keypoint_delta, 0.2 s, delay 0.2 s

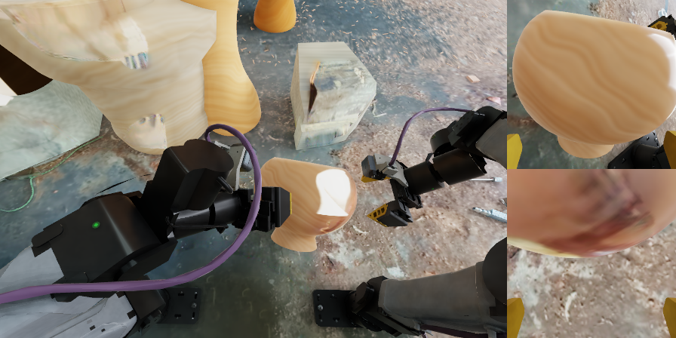R 272 462 169, -56 83 -4, 19 17 97, 93. L 11 369 133, 64 66 38, 76 -57 -30, 93. Camera 571, -1 88 47, 100 1 0

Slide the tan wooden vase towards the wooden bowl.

R493502496488487494483495493 L504500498504488501510494504
